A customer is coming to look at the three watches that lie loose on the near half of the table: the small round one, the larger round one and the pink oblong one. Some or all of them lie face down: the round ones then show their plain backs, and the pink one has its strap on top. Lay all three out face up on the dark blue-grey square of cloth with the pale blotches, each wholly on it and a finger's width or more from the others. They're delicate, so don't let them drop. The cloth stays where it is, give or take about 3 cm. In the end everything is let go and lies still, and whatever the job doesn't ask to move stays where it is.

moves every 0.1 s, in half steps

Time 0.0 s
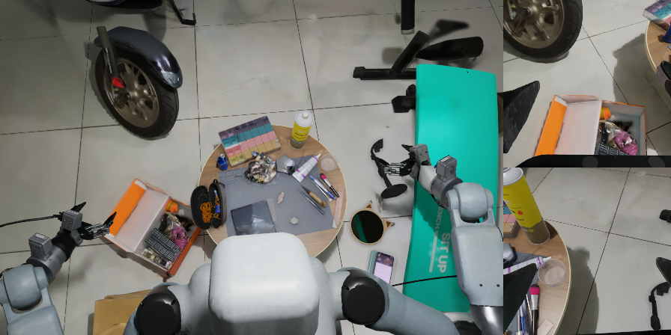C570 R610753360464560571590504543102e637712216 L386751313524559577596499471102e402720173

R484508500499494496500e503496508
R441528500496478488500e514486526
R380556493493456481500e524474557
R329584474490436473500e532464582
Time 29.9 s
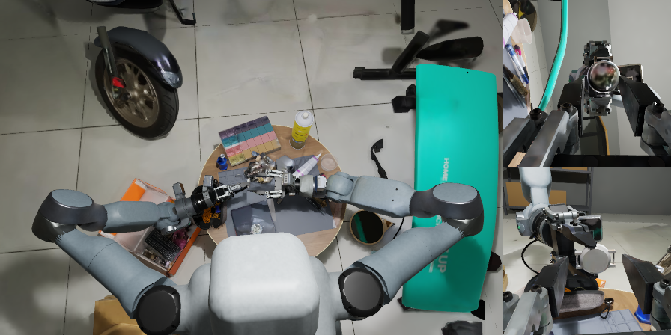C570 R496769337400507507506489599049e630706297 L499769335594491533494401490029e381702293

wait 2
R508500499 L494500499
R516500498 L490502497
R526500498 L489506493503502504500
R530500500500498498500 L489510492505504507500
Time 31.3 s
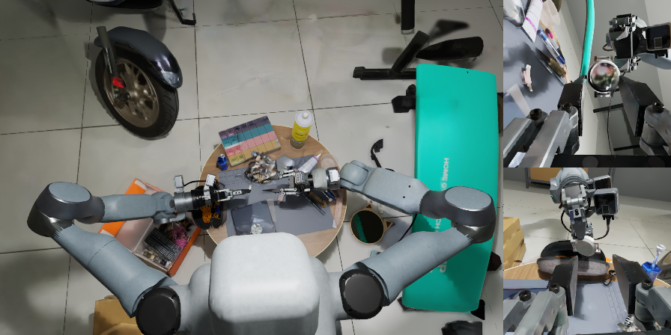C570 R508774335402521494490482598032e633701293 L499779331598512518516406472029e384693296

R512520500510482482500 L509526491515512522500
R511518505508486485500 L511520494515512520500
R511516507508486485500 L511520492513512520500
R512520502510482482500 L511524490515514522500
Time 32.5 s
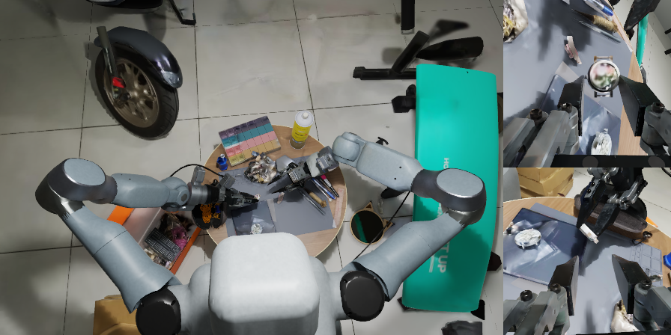C570 R516786336422555471451475584031e627697303 L504793327586550504542433439029e396678306

R514520502510482482500e490502514 L510524488515514522500e524480515
R508514503508486487500 L513516492512512516500
R508514503510486484500 L513516492513512518500
R513518504512482482500 L511522492515514522500
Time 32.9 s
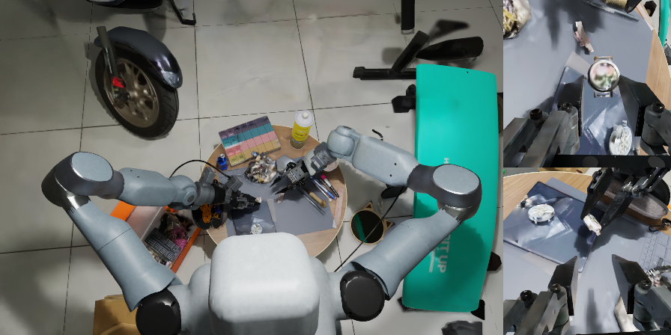C570 R518790336433566467439476576031e624696306 L506798326578562503545446429029e402674309

R508514503508484485500 L512518488515514518500
R512518502508486485500 L511518490515512518500
R516522502509482480500 L513522490515514522500
R512516500508484485500 L513516490513514518500
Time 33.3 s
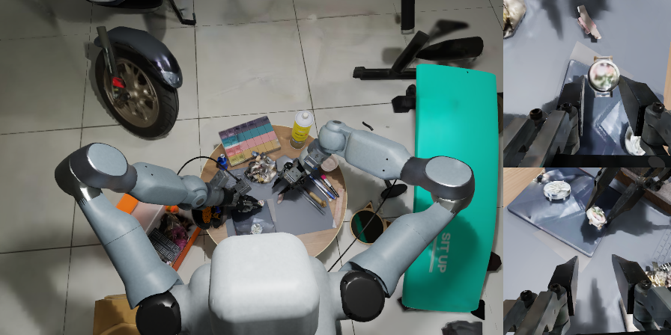C570 R520794336445575464428479566031e620694310 L507803325569572503545460420029e411669313

R510516503510484484500e480496519 L509516491515514520500
R518524501511482478500 L503520493518516526500
R506514499506486487500 L507510491511512519500
R506514499506484487500 L506508497513512518500e523492507
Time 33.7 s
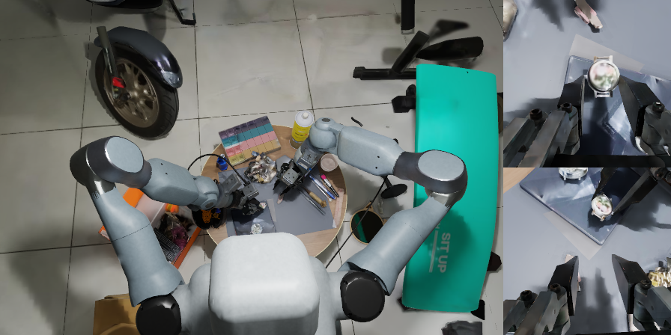C570 R523798336458583463419484557031e616692314 L507806325557582506543476413029e421665316

R516522502511480480500 L500516500518514524500e525494508
R510514501508486485500 L507508495512512516500
R510514499506486485500 L505508493510512517500
R518522501509482480500 L500512500515514522500e526502510
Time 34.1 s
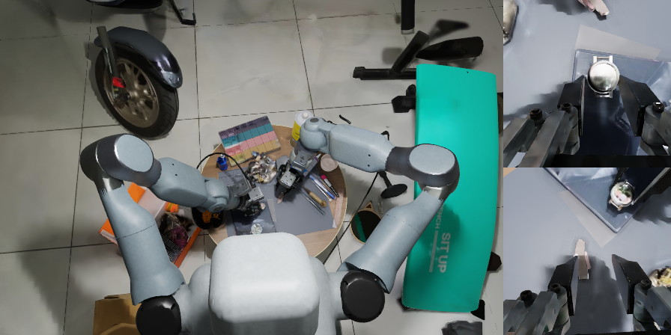C570 R526802337472589465412491546031e611691318 L507809325545589510538491408029e426664318

R510516501508486485500 L504508497512512516500e503514508
R510514499506488487500 L507512493507508509500
R514518498508484485500 L501518496505506509500
R508510497505488489500 L501514494503506508500e491526507
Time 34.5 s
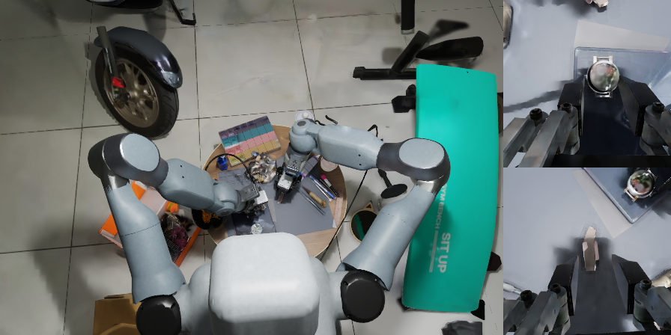C570 R528805337485593468407497537031e606689322 L507811325538592513533500406029e428667319

R506506497503494493500 L502510498e470534504
R508506501503496493500 L504510499
R506504497501496496500 L504506499500500500514
L500502500500500500512e492510501
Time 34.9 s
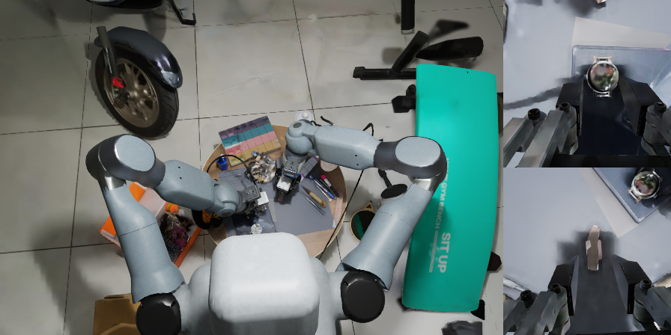C570 R528806337488594469406500535031e604689323 L507813325538592513533500405031e425670320

L502502500500500500510e492508499
hold
hold
hold
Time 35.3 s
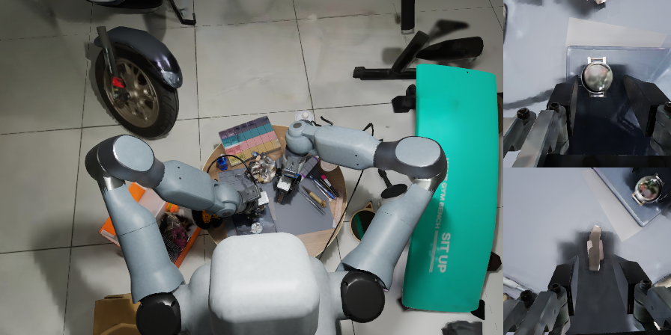C570 R528806337488594469406500534031e604689323 L507813325538592513533500405040e424671320

hold
L500494500
L500486500
L500482500
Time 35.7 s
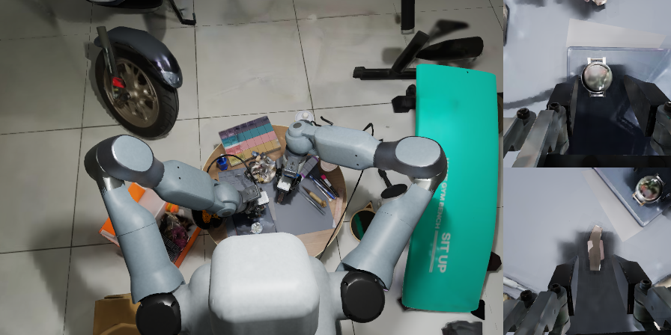C570 R529806337489594469406500534031e604689323 L507812325537592513533500406040e424671320

L500482500e470504490
L498484500e468508490
L502486498
L501490496
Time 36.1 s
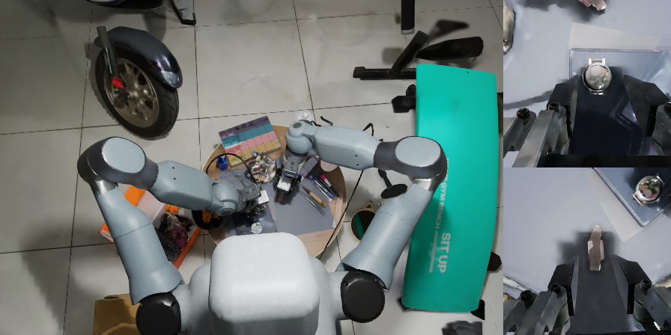C570 R529806337489594469406500534031e604689323 L507809325537592513533500406040e420671318

L502488500
L500488500
L500488500e483502492
L500488500e481504493
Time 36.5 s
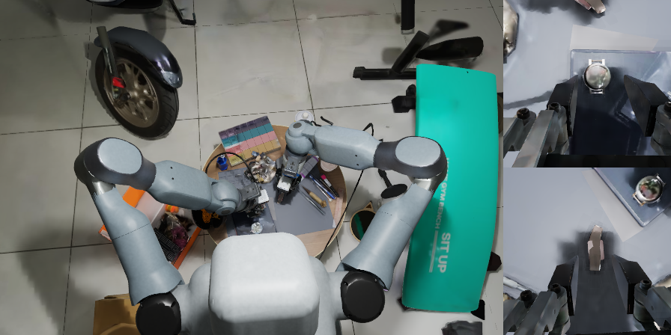C570 R529806337489594469406500534031e604689323 L507807325537592513533500406040e418670317

L502488500
L502490498
L500488498
L500486500
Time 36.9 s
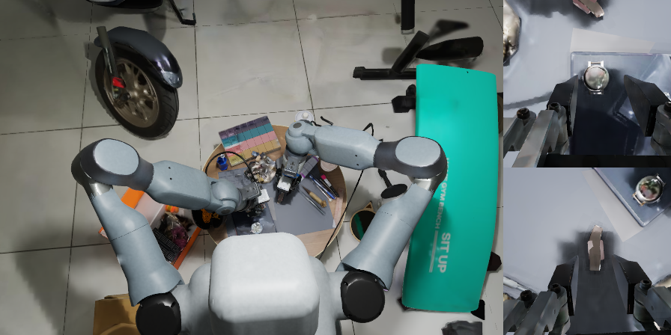C570 R529806337489594469406500534031e604689323 L507806325537592513533500406040e417670316

L500486500
L500490500
L500494498
hold
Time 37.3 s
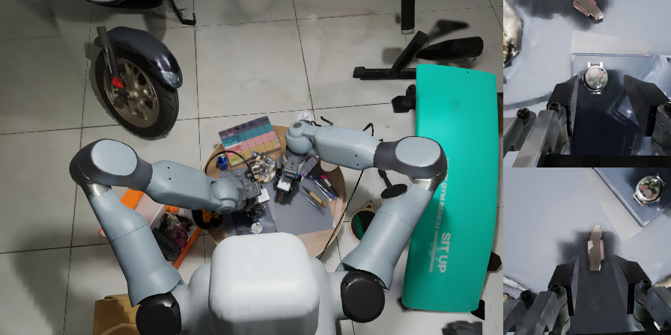C570 R529806337489594469406500534031e604689323 L507804325538592513533500405040e417669316

hold
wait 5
R498512500
R496524503
R496520501
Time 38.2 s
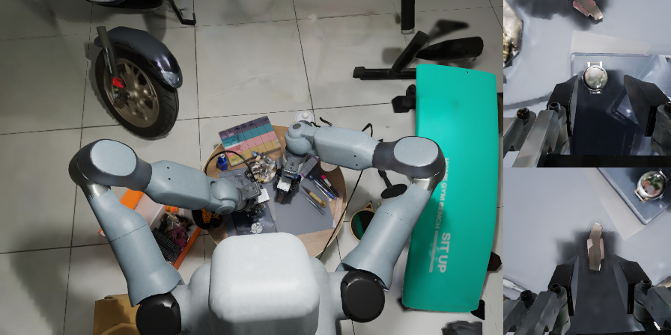C570 R529808338489594469406500534031e604690323 L507804325538592513533500405040e416669316

R496520499
R494526501
R494526499
R496522501
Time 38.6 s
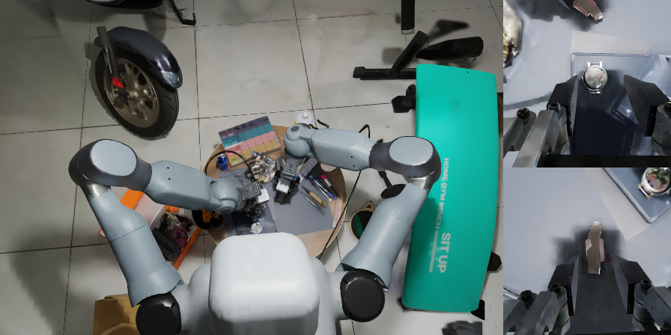C570 R528812337489594469406500534031e602692324 L507804325538592513533500405040e416669316

R496518503
R498512500500500498494
R498504498500500498494
R498502500500500500488
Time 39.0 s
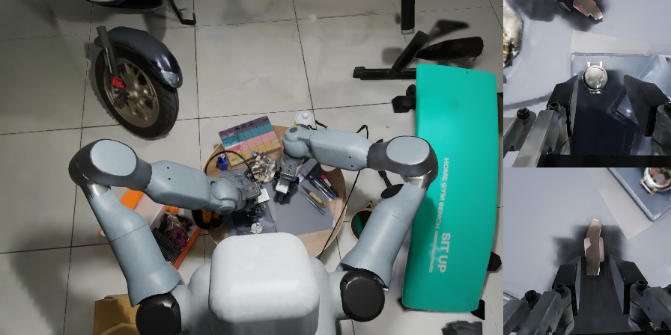C570 R528814338490594469406501534025e601693325 L507804325538592513533500405040e416669316

R498502500500500500488
R498500500500500500488
R498502500500500500489
R498502500500500500492
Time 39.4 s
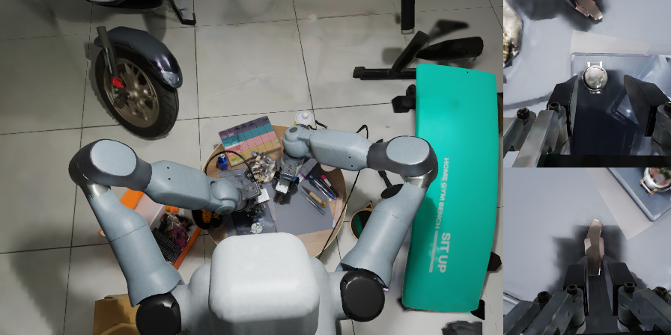C570 R528814338490594469406501534015e601693325 L507804325538592513533500405040e416669316

R498500500500500500493
R500500500500500500495
R500500500500500500495
R500492500500500500504 L498498500
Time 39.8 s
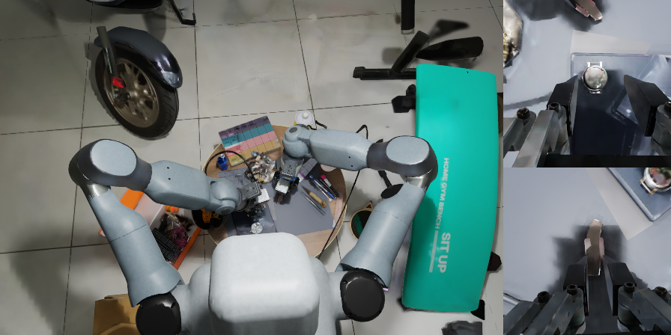C570 R528814338490594469406501534015e601693325 L507804325538592513533500405040e416669316

R500486500 L498496500499500496500
R500476500502500502500 L498494500499502494500
R498468500505498503500 L494494501499502494500
R496468501 L494494501
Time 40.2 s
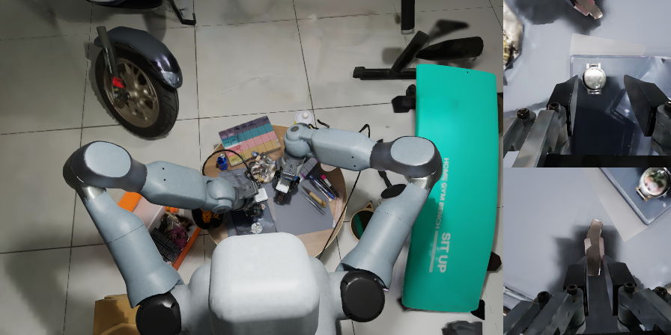C570 R528810337489595470406500533015e604691323 L507802325541590512532498405040e413669314

R494466501509494509500 L494490501499500492500
R492464499516490516500 L494486499498502488500
R489466495523486521500 L486484502498502486500
R485470492527482522500 L488480500498504484500
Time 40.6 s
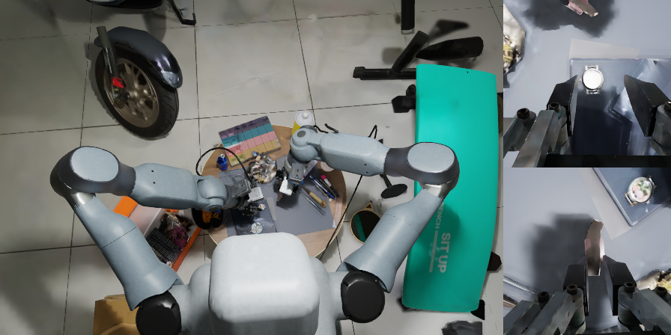C570 R527805338482596480405488527015e610688319 L507800324548587510530495405040e407669311

R484472488528480524500 L486478502498504484500
R482470488528480524500 L486476504497504482500
R484472488526482525500 L485476508497502482500e448514463
R482472488526482525500 L483478510497502482500e450516465
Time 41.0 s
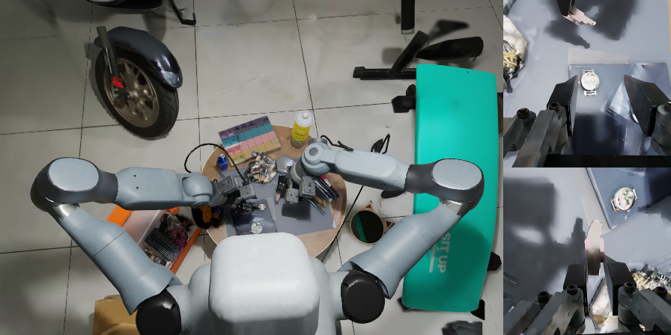C570 R524800338466594498406466507015e623689306 L505794324561579506525489404040e397670303

R484472488528482524500 L487476510497502480494
R484472488528482524500 L488480512497502482494
R484474486526482525500 L486480514497502482495
R484476486526482525500 L486478514497504482500
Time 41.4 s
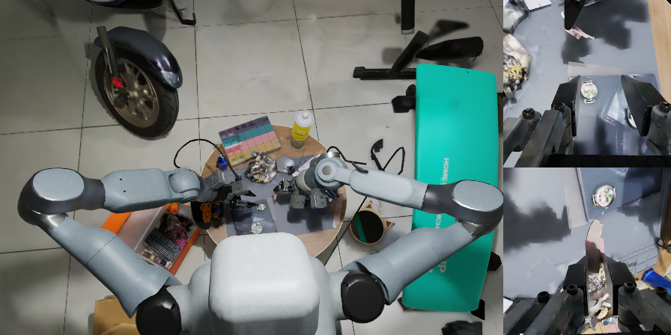C570 R521794338450586512414451486015e632693294 L503788326571570503520484403035e390673297

R486476486526482525500 L486480514497504482500
R488478486525484523500 L486482514497502482500
R488480488525484523500 L486482512495502482500
R488478488526484525500 L486482512495504482500
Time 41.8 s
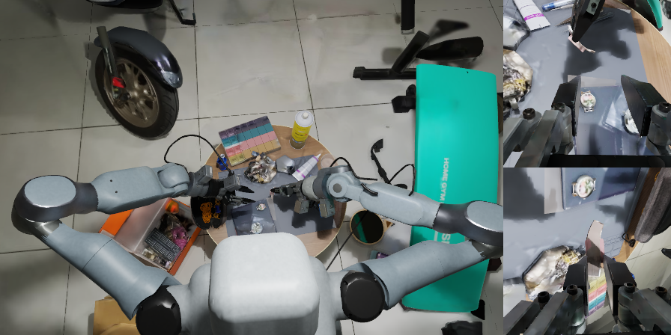C570 R517789337434572521426443465015e638696282 L501783328580560499514479403035e385676294

R490480489525484523500 L486482514497504482500
R490480489525484523500 L486480516497502482500
R489480492525484523500 L488480514497502482500
R493482495525484523500 L490480514497502482500
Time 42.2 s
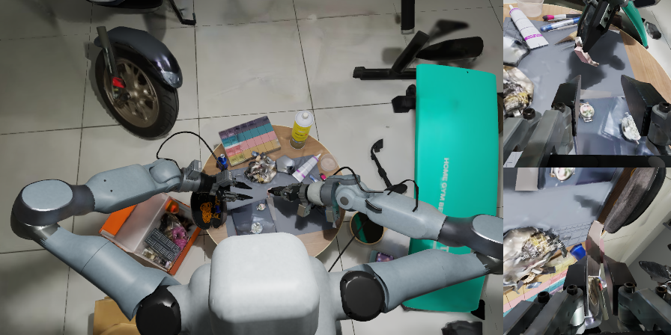C570 R514784335420555524442441444015e641699274 L500778330587548495508475403035e383679292

R493482495527484522500 L495484511497504482500
R495484495527484522500 L499488510497504482500
R495486495523486521500 L503494508495502482500e497536507
R498488498521488517500 L505498505496502484500e497536507
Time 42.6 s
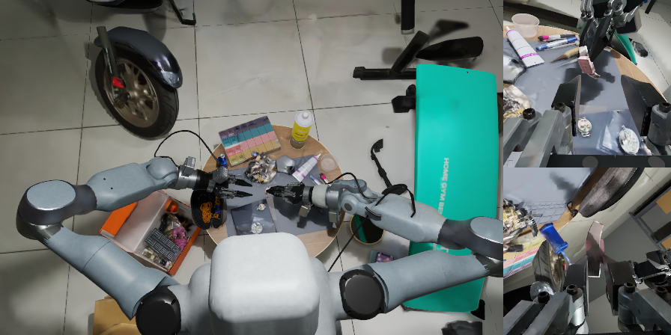C570 R512779334410537523459445427015e641700274 L500775331593537492502472404035e382685293

R496492499516490514500 L505500503498502488500
R496492499514490512500 L507500503499502490500
R495492497516490512500 L510502501499502490500
R496492499516492512500e490494528 L510504499499502490500
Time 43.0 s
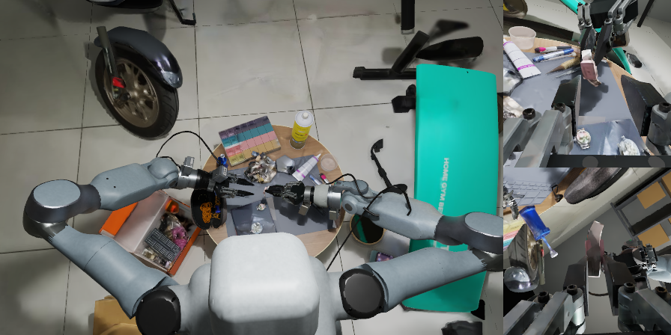C570 R511776334405525520470451418015e640701277 L502774331595529490499472404035e383689295

R498496498511494508500e490492528 L508504499497502492500
R498496498509494507500 L506504499
R498492498511492508500 L506504499499502496500
R498494498511492508500 L508504499499502494500
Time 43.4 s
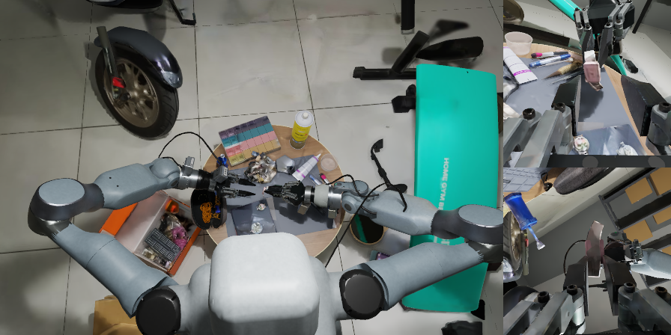C570 R510775333403517517477456413015e639700282 L503774331596525489497471404035e384691296

R498496500511494507500 L508506499
R496492501511494508500 L508506499499500496500
R496494501507496505500e491496520 L506502499
R498496502507496505500e491496521 L504504497499500496500
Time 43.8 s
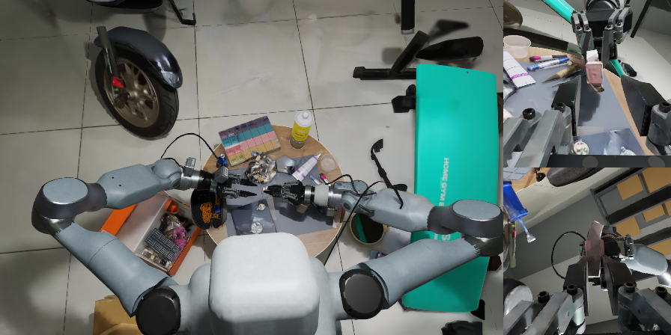C570 R509774333402512514482460410015e637701285 L504774331597523489496471405035e384693297

R498492500509494507500 L506504499
R498494500511494508500 L506506497497502496500
R496494499511494508500 L508504499
R496496501507496505500 L504506499
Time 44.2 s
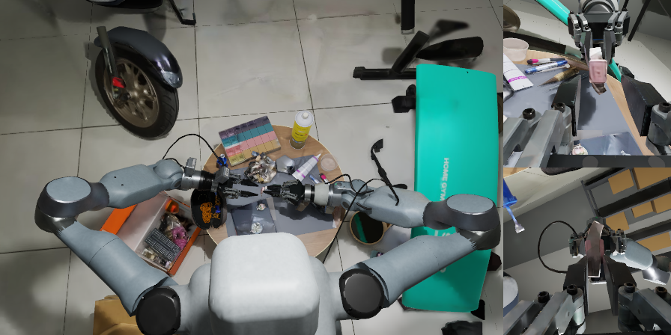C570 R508772332401505510489466407015e635702289 L505774331597521488494470405035e385695298

R496494501507496505500 L504504499499500496500
R498492500509494507500 L506504499e498520500
R498496500505496505500 L504506497
hold
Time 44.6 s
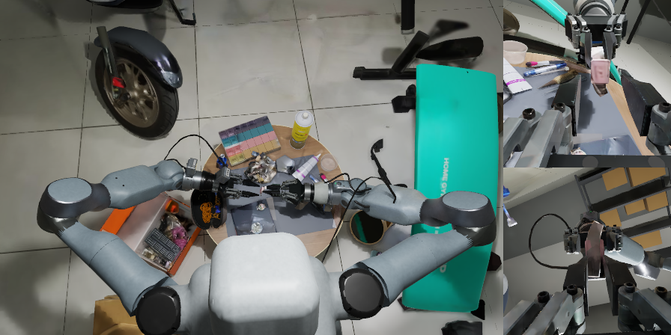C570 R508771332400501508492469405015e634703291 L506774331597519488494470405035e385696298

hold
R498496502
R498496502
hold
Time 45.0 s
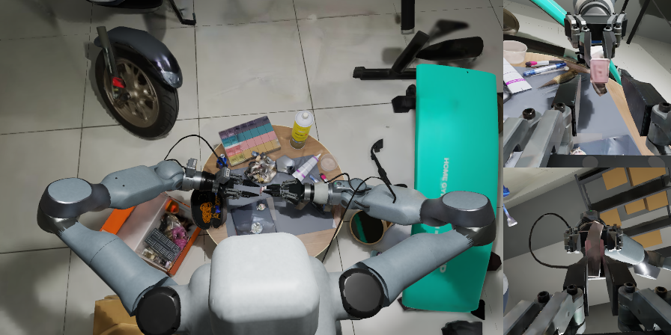C570 R508771332400501508492469405015e634703291 L506775331597519488494470405035e385697298

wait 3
L504502499
L508502499
L510502499
L512502496
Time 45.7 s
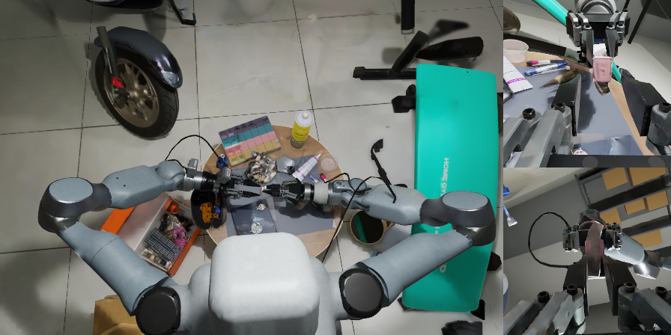C570 R508771332400501508492469405015e634703291 L507775331597519488494470405035e385697299

L510502497
L510502497
L510502497
L512502496
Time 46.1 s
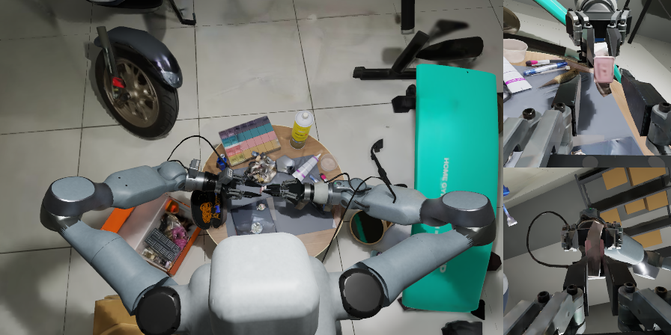C570 R508771332400501508492469405015e634703291 L508776331597519488494470405035e386697300

L512502496
L510502497
L506500497500502500494
L504498497500502500494
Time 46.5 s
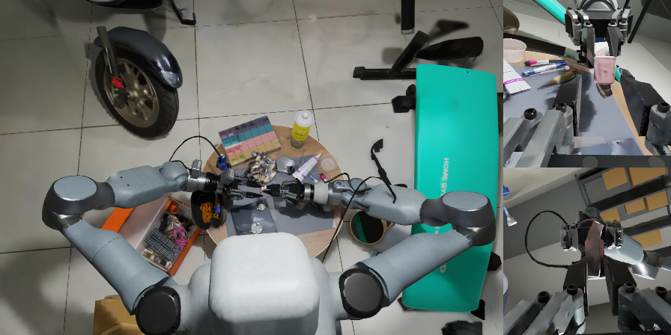C570 R508771332400501508492469405015e634703291 L509777330597519488494470405032e387698300

L504498497502502500488
L502498500502502498488
L502498500500502498488
L502500500500500500488
